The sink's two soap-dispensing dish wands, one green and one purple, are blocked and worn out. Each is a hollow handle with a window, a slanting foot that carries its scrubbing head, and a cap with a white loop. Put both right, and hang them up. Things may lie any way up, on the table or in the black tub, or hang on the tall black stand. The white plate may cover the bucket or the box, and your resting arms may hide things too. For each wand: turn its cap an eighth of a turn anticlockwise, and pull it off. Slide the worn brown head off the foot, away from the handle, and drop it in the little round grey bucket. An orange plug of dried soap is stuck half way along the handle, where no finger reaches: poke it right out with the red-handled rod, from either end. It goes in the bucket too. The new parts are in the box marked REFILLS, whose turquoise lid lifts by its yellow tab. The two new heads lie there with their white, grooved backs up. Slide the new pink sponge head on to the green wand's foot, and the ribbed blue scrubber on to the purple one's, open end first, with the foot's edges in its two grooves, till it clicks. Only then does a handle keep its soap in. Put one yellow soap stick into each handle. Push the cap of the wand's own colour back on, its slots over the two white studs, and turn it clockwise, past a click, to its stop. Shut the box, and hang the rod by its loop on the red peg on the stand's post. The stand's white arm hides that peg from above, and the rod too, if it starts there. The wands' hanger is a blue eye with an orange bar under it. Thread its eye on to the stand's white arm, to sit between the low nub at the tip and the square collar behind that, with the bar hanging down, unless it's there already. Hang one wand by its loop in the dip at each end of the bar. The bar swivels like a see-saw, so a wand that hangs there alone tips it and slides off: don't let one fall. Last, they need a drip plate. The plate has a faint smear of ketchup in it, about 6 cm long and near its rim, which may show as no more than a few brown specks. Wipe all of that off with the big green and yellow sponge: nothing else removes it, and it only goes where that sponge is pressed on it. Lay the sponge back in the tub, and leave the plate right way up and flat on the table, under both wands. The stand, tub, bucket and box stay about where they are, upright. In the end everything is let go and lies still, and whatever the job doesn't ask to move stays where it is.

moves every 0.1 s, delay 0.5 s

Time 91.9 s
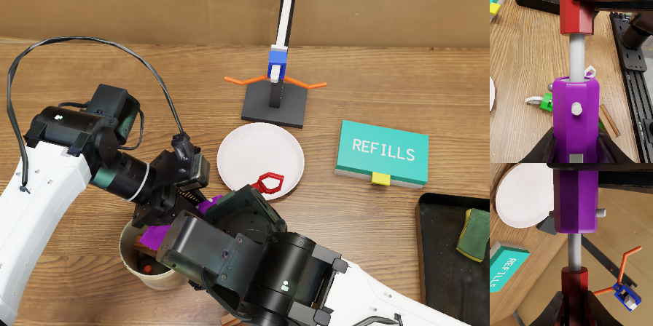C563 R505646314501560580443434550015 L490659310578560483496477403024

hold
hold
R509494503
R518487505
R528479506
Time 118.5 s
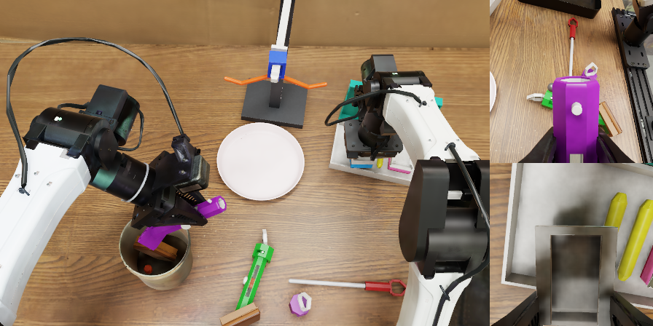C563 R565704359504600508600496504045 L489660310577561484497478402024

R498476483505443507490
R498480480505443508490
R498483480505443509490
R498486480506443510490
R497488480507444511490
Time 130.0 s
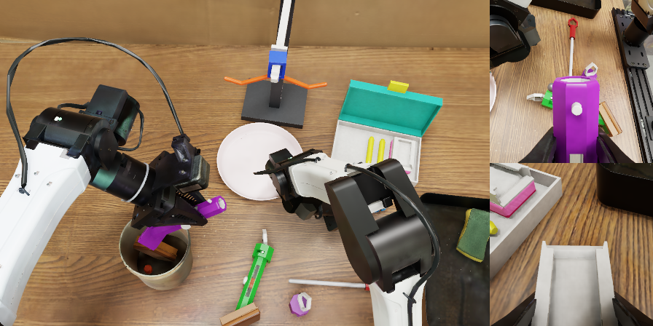C563 R567714338580557519523500403045 L489660310577561484497478402024

R500490500 L498501501494496500490
R500479500 L497502502488492500490
R498462500 L497505504477486500490
R495446504503499502490 L496507507468479499490
R476431506507496511490 L497509512461475500490
R459424503508492518490 L499509514456474500490
R442429495506487524490 L504512522453474500490
R434437489503485527490 L507511531454473500490
R430446482499482528490 L516512544456475500490
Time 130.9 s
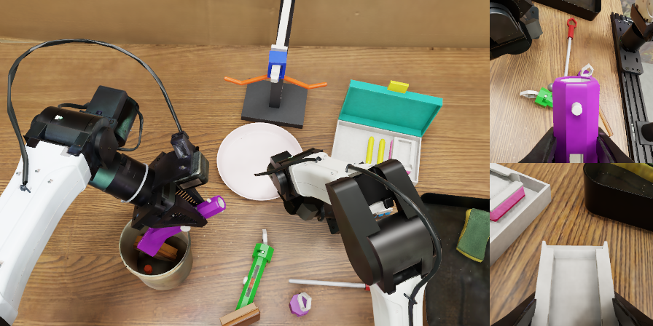C563 R568711335582555515523493403045 L489661310578560482504467406024

R428451478498481529490 L523514555458476501490
R426453473496479530490 L528516560466481501490
R426452470496478530490 L530516558472486501490
R426453466495476529490 L527510544481491500490
R427453463494475529490 L521507533488494499490
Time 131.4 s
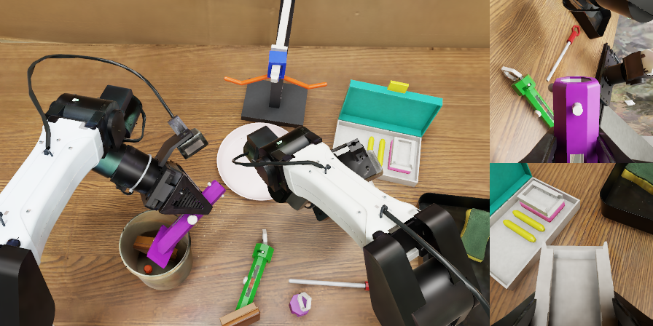C563 R551685335566569530537506407045 L490666317582552476531425442024

R429454458493472529490 L513502517492497499490
R430454455493471529490 L508500509496498499490
R432457448492467529490 L505500504
R432460444492465530490 L504500501
R448479460493470525490 L504501501
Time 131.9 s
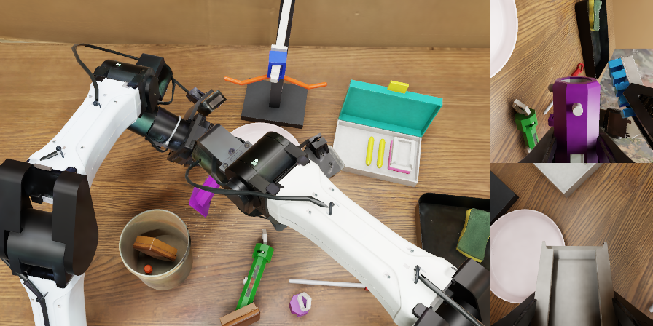C563 R521669326530586542557520420045 L500673340585546476542412478024

R465496476495476520490 L504501501
R487509493495484511490 L503501501
R498513501496489505490 L502501501
R501502503498493504490 L501501502
R502496501499495503490
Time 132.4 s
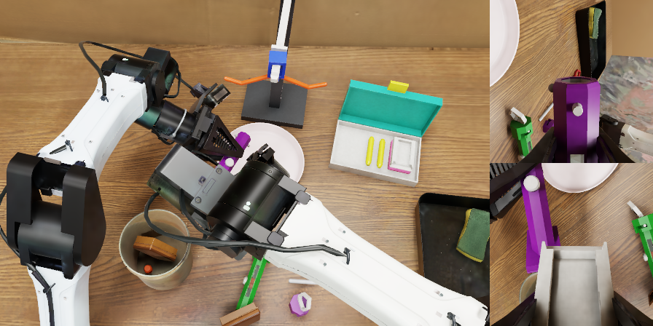C563 R492658311484591539573537442045 L502674342586545476542411483024

R501492498499496503490
R501492498499497503490
R501492499499498503490
R501492499499498503490
R501492499500498503490
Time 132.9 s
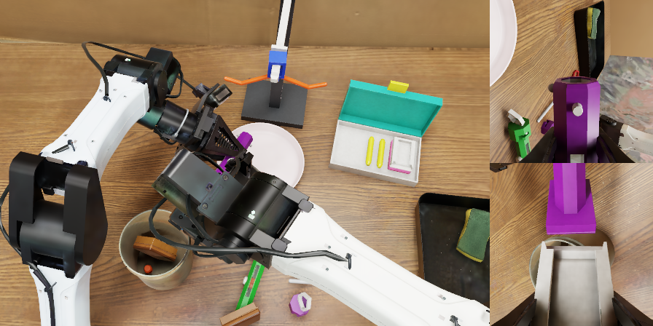C563 R486662309469590532576543452045 L503674343586545476542411483024

R501492499500498503490
R501492499
R500494499
R500496499
hold
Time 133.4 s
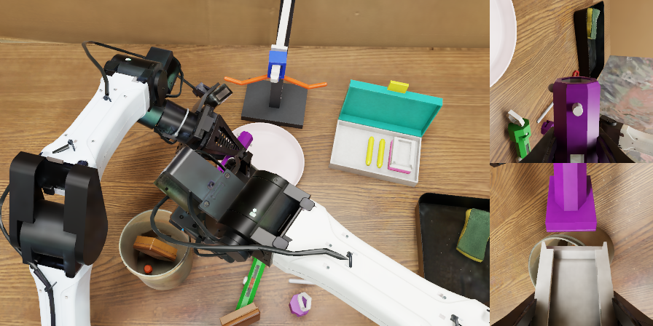C563 R485663309468590530577543453045 L503674343586545476542411483024

hold
hold
R501499502498499503490
R503498504496498505490
R503499504496498505490
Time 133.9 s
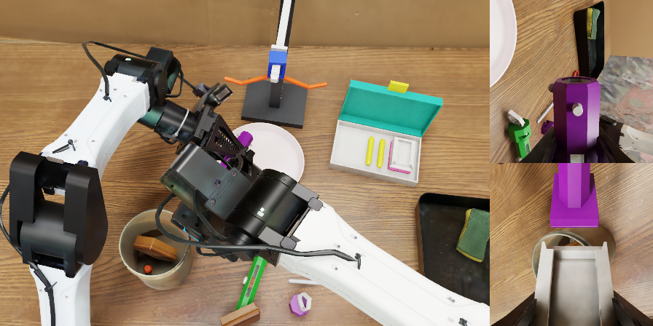C563 R486661309466589530577545454045 L503674343586545476542411483024

R501501501497498503490
R499504498498498501490
R499505498
R500505499
R500505500
R500505500
R501504500
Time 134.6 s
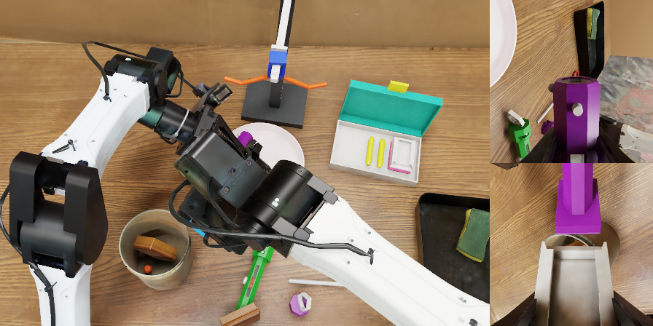C563 R487659310461588527575548453045 L503674343586545476542411483024

R501503500
hold
hold
hold
R500501502499499500490
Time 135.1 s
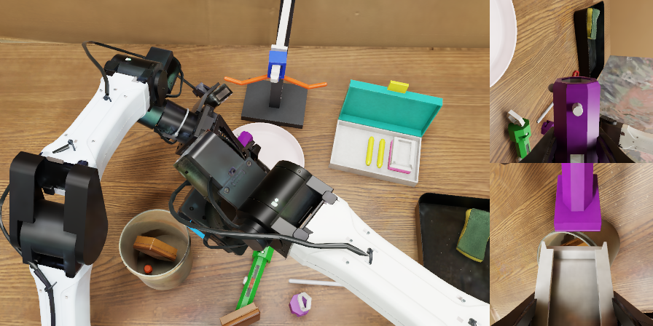C563 R486660310460588526575547454045 L503674343586545476542411483024

R500502504
R500503504
R499504503
R498505503
R499506503
R499507503
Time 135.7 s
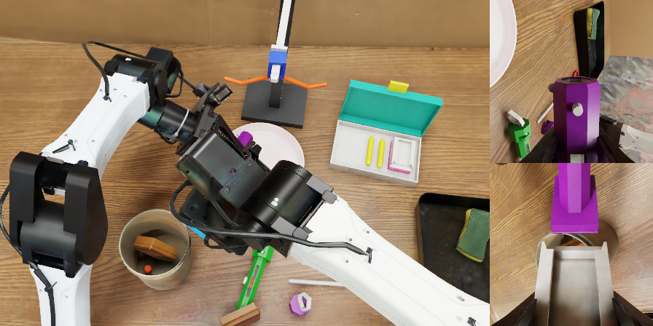C563 R487660310460588525575547453045 L503674343586545476542411483024

R499508503
R498508502
R498507501
R498507501
R498507501
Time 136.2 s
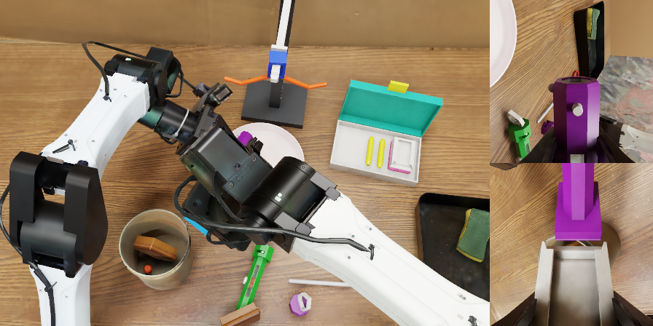C563 R487660311459588526575548454045 L503674343586545476542411483024

R498507501
R498507501
R499505501
R499503500
R500500500
hold
R501499501500500500508
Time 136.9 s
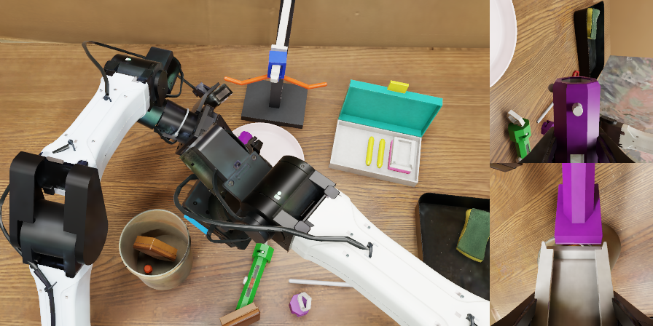C563 R487661312460588525575548454045 L503674343586545476542411483024

R503498502
R503499503
R502500504
R501502504
R500503504
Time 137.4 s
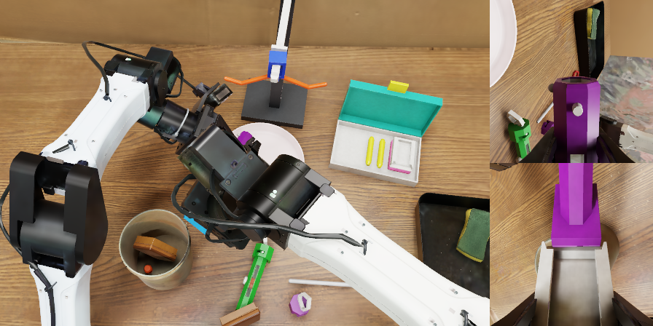C563 R487662312460588525575547454045 L503674343586545476542411483024

R500504505
R501506506
R501505505
R501505506
R500505506
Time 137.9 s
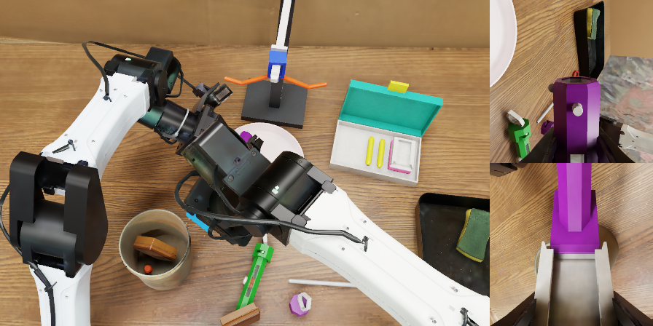C563 R488662313460588524575547454045 L503674343586545476542411483024

R500506507
R501506508
R501506508
R501506509
R501507510
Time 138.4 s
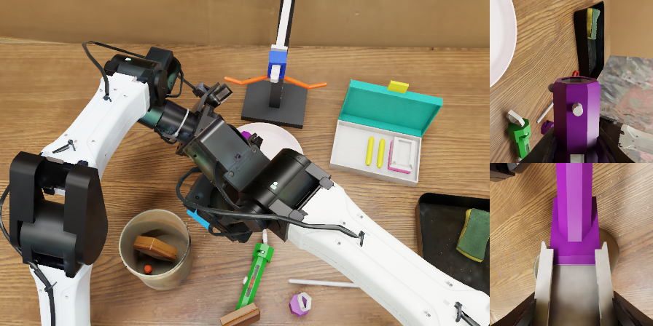C563 R488664315460588524575547454045 L503674343586545476542411483024

R501508511
R501507511 L500498499
R501508512 L500497499
R502508514 L501497499
R502509514502503499500 L501496499
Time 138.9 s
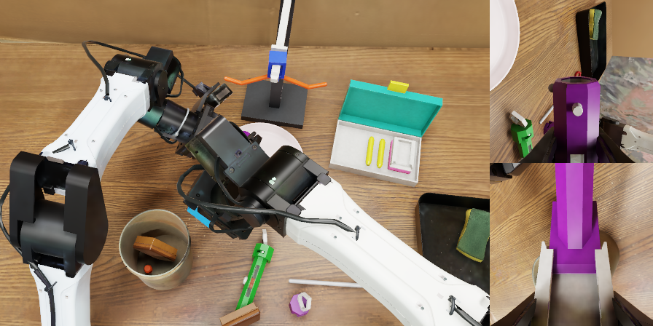C563 R487665316459588523576547454045 L503674343586546476542411482024

R502509515502503499500 L501496498
R503510517502503499500 L502495498498500498490
R504511518502504498500 L503494497498500498490
R504512519502504498500 L504493496498500497490
R505513520503504498500 L504492495498500497490
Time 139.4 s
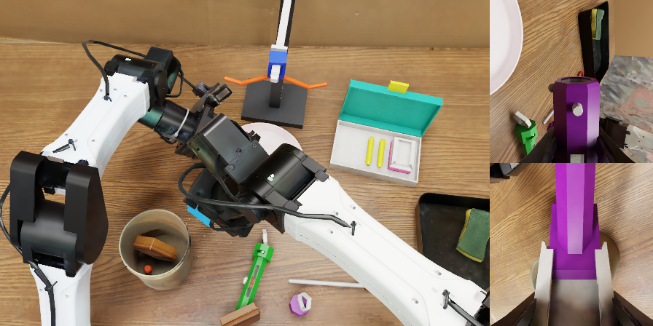C563 R487667317458588522576547455045 L503675344585547477543412481024

R505513520503505497500 L505491494497501497490
R506514521503505497500 L506491493496501497490
R507514523503505496500 L507490492496501496490
R507515523503505496500 L506490491495500497490
R507515525504505496500 L507489491495500497490
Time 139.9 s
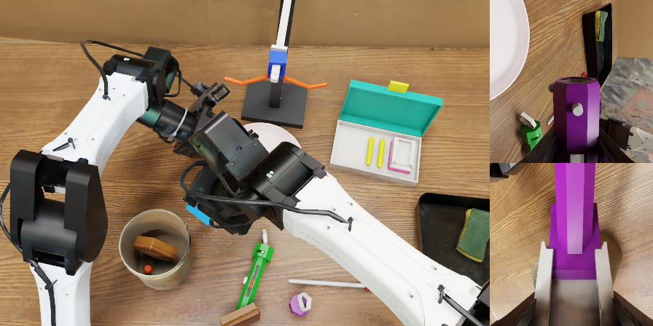C563 R486668318457588520576548456045 L502676345585548478544412480024

R508516526504506495500 L507488490495500496490
R509516527505506495500 L509488489494500496490
R510517528505506494500 L509487488494500496490
R511518529506506494500 L510487487493500496490
R511518530506506494500 L510487487492500496490
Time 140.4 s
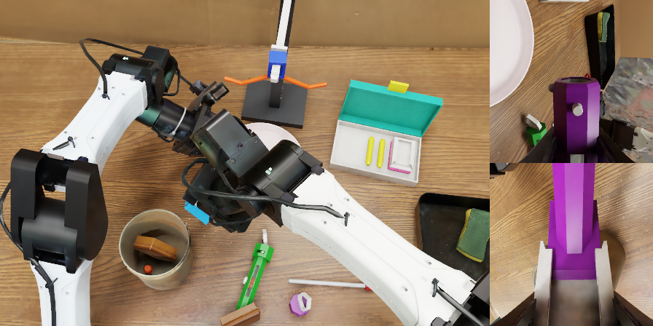C563 R485670319455587518575548455045 L501677346585549478544413478024

R512518531506506493500 L510487486492500496490
R511514523505505494500 L508490491496501497490
R506507515504503496500 L502492493497500499490
R506509517504503496500 L502493494497500499490
R506511519504503496500 L502493494497500499490
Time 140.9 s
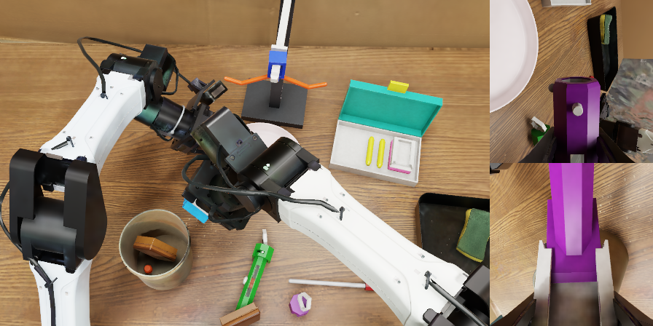C563 R485672321454587518575549455045 L501677346585548479544413478024

R506511520504503496500 L502492494497500499490
R507513521504504496500 L503492494497500498490
R507514523505504496500 L503491494497499498490
R508515525505505496500 L504490493496499497490
R509516526505505495500 L504490492496500497490
R509515524504505495500 L505490490495500497490
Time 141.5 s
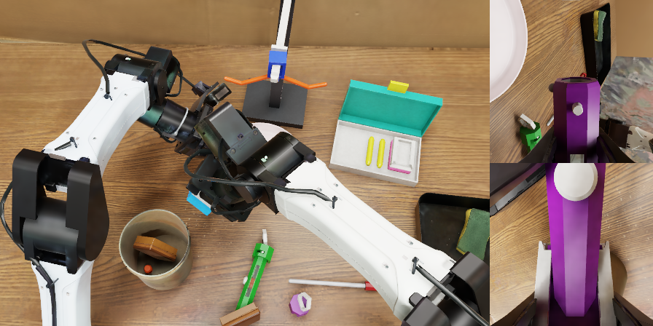C563 R486675325456588519575548454045 L502676345585547477543412480024

R510514524504506495500 L506489490495500497490
R500500500500500500500 L506489490494500497490
L507488490494500496490
R501500502 L507488490494500496490
R501501503 L507488491494500496490
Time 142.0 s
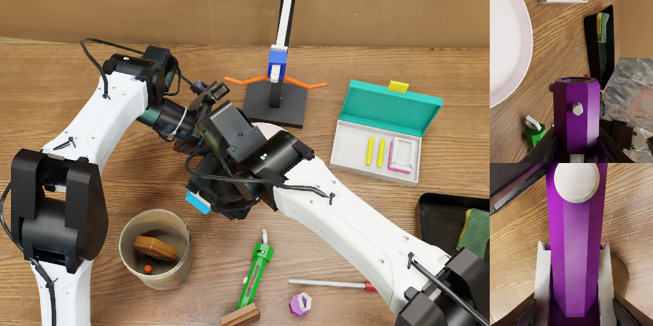C563 R485676326454587518575549456045 L501677346585548478544413478024

R501501503 L507488491494500496490
R501501504 L507487491495499496490
R502501505 L508487492495499495490
R502501505 L508487492495499495490
R502501505 L508487492495499496490
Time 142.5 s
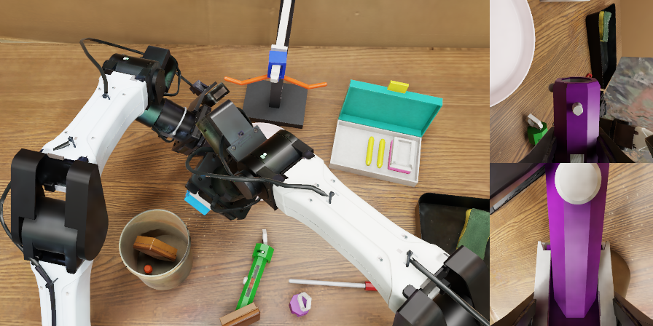C563 R485676325453587517575549456045 L501677346584549478545413478024

R502501505 L507487492495499496490
R504497502501501498490 L507487492495499496490
R506493500499500497490 L508487492495499496490
R507490498498500496490 L507487493496499496490
R506487499499500496490 L504487496498499497490
R502491502501500498525 L500490499
R500495504502500499525 L498494501
R499498504502500499516 L497502503503501501490
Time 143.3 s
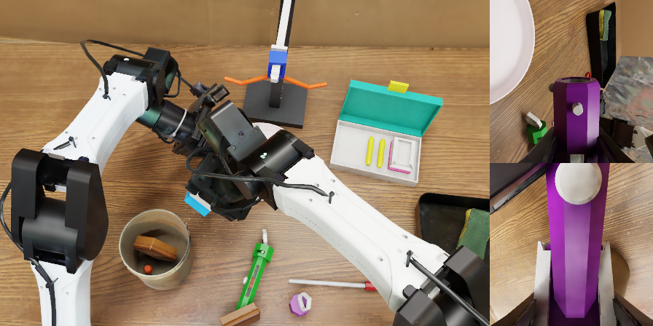C563 R485676325454587515575548455045 L501677345584548477544413480024

R499497504 L492514508506501504490
R499497504 L491518509506501505490
R499496503 L492518508506501506490
R499495502 L493517507504501505490
R499496501 L494514507502500504490
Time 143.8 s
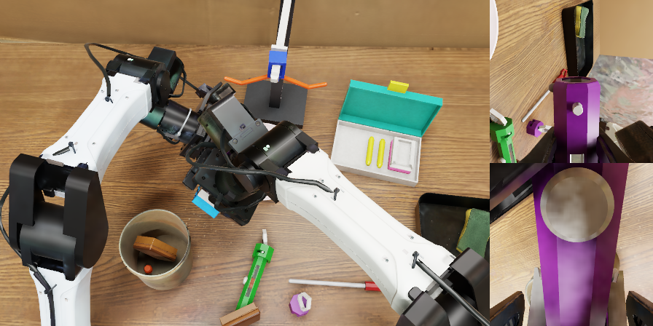C563 R487674323456589512577544453069 L505670341588540475538408488024

R499498500 L495511506501500503490
L497505504
R504491498 L499501502
R508483497
R513471496
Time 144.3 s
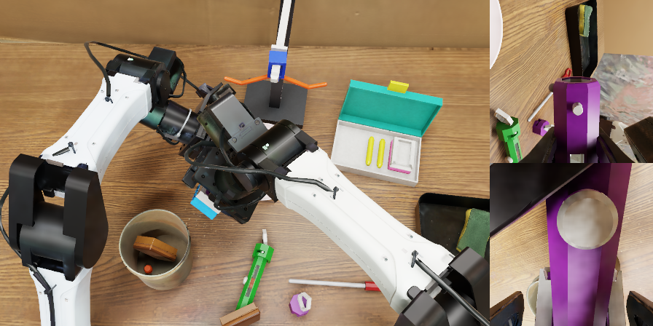C563 R487673324457589514577544454069 L504672341587543475540410484024

R518462496
R530462499504500501500
R540464499508499500500
R554484505513497496488
R562504511516496492488
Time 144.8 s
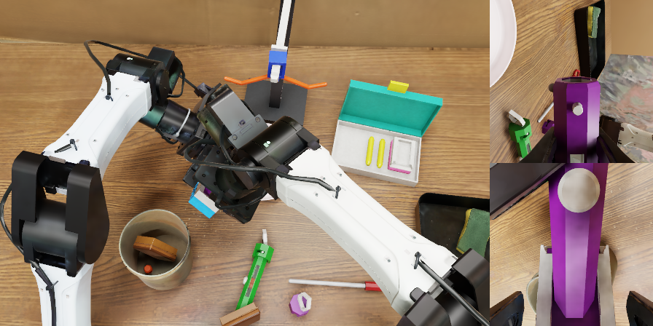C563 R489671323458590512578542453069 L503674343586545475542411482024

R570526516515495487486
R572535519513495484491
R571536521512494482488
R570533522512493481492
R568531524510493480488
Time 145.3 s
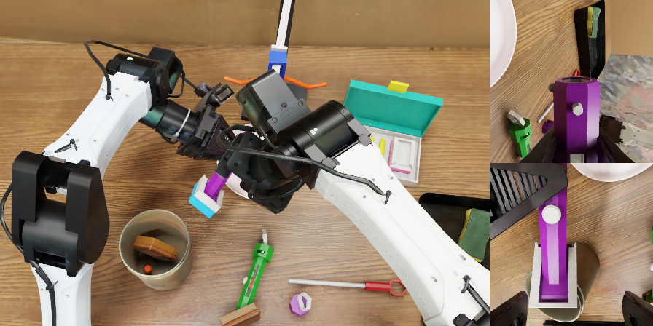C563 R503661324461590519579543456061 L503674343586545475542411482024

R568531525508493480492
R566532528506493479489
R565539530502493478492
R563543531499493477500
R561543532497493478500
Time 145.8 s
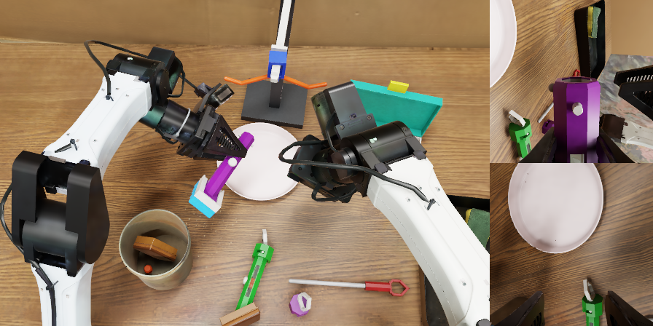C563 R531674335478592533587533464040 L503674343586545475542411482024

R548542528497494482500
R535539527498495487500
R520530521500496492500
R512525515500498496500
R507514507
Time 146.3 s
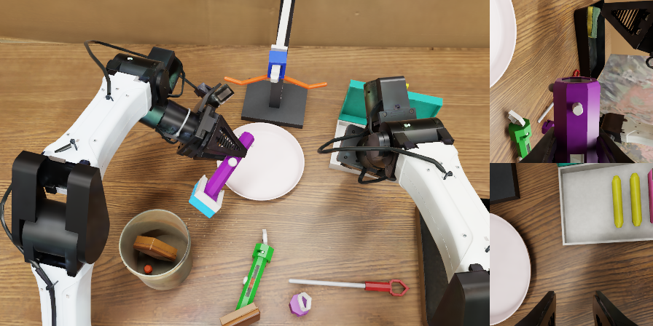C563 R557686350500592540595513470027 L503674343586545475542411483024

R505508502
R504503500
R504502500
R504502500
R503502500
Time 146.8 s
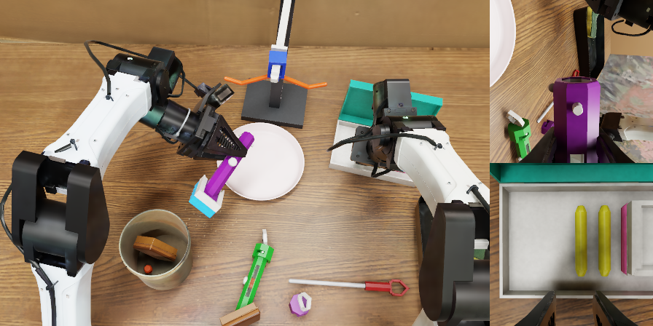C563 R568701359510592538597500475027 L503674343586545475541411483024

R503502499
R501502499
R501503498
R500503498
R500503498
R500503497
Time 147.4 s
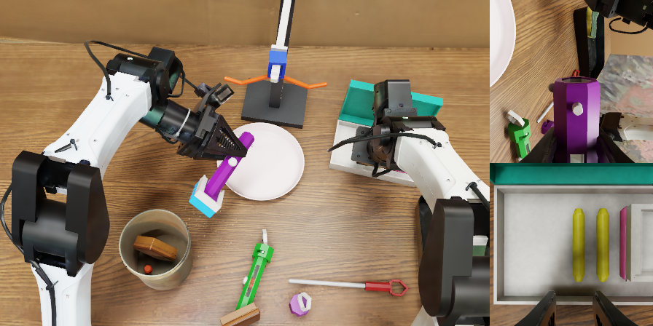C563 R569702359510592538597500476027 L503674343586545475541411483024

R500503497
R500503497
R500503497
R500502498
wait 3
R500505501
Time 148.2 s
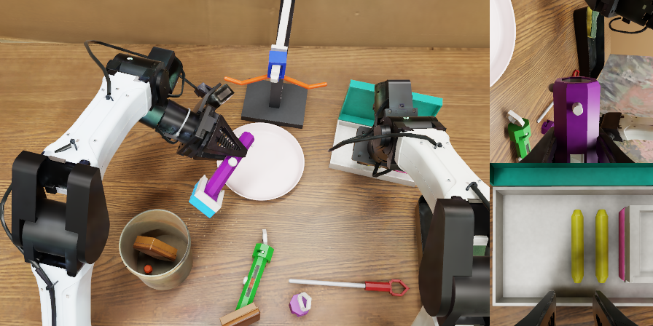C563 R569702359510592538597500475027 L503674343586545475541411483024

R500510502
R500516503
R500519503498500500500
R501517503
R501514503
R501507503
R500503501
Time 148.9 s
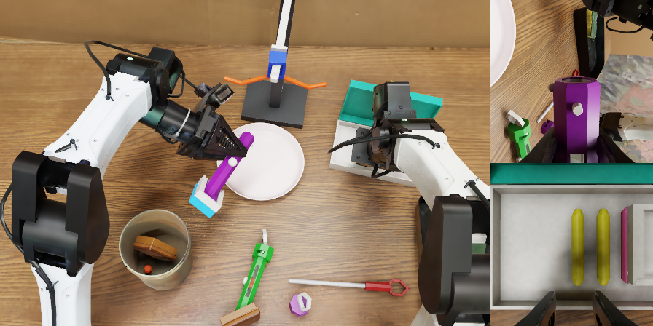C563 R569704360510592539597500475027 L503674343586545475541411483024

hold
hold
R500503502
R500506503
R501508503
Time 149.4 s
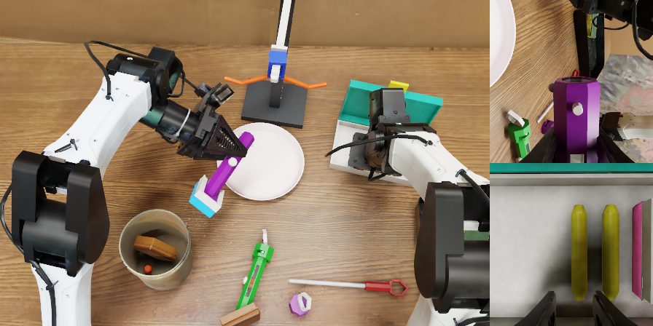C563 R569710361510592537597499475027 L503674343586545475541411483024

R501509502
R501506502
R500506502
R501507503
R501505502
R500503501
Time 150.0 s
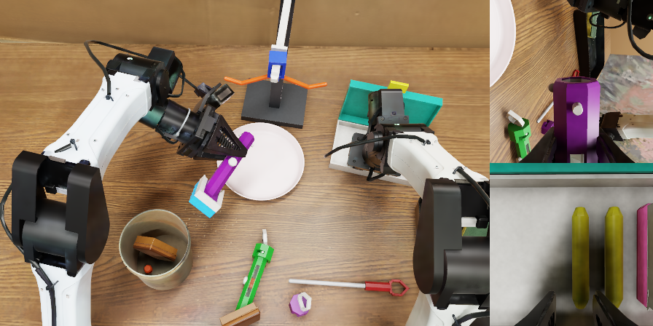C563 R570712362510592537597499475027 L503674343586545475541411483024

hold
hold
hold
hold
R500500501500499500473
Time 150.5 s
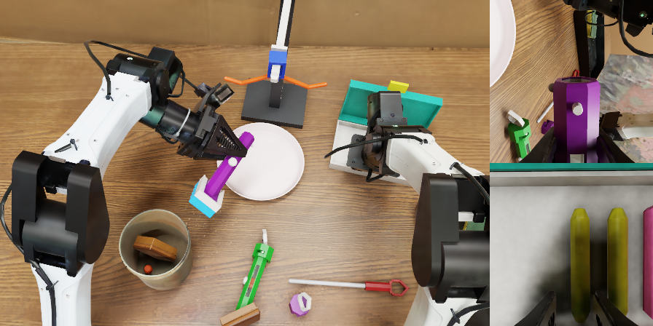C563 R570715362510592537597499475027 L503674343586545475541411483024

R500500501500499500473
R500500500500499500489
R500500500500500500489
R500500500500500500489
hold
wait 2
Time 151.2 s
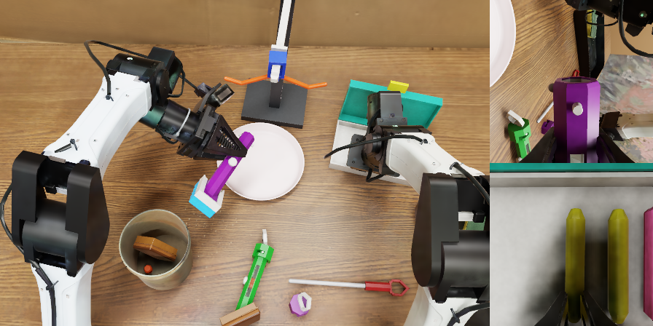C563 R570715363510592537597499475011 L503674343586545475541411483024

hold
R500490500 L507506495506503498490
R500480500 L513512490512505497490
R497464499500495497490 L522521478520511495490
R494449500503490495490 L530520467529517494490
R489443500507478487490 L530511467537521493490
R486441501511468481490 L523506470541522492490
R481447494510460475490 L509498480544522492490
R479459486507456472490 L500493486546522492490
R480464483506456469490 L490483495549523491490
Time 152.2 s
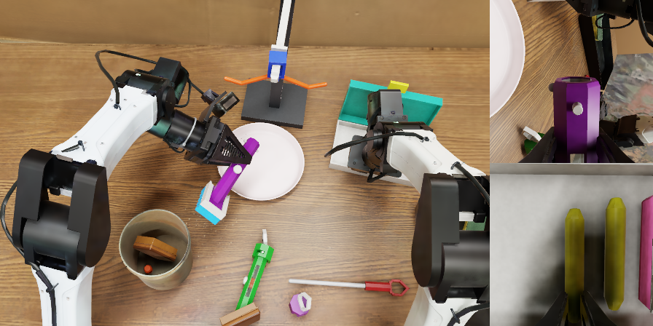C563 R570714359510594532597497477011 L507682342587544478536412468024

R481464482506456468490 L483475500551524491490
R480460482506457466490 L474465508552524491490
R479458482506457466490 L467454520555523489490
R477457482506458465490 L470458521549520490490
R476456481506459464490 L476468517541517492490
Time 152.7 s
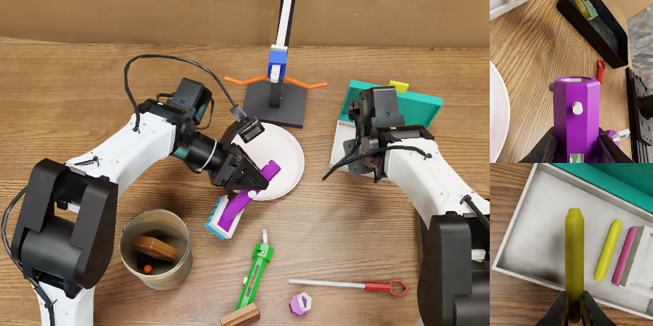C563 R565699356517589543595474516011 L514686335586544476512435425024

R474454480507461463490 L488485508527513495490
R472453479507462463490 L495498504516508497490
R469449478508463462490 L498504501509505499490
R468446477508465461490 L498503500505503500490
R465441475508467460490 L498502500503502500490
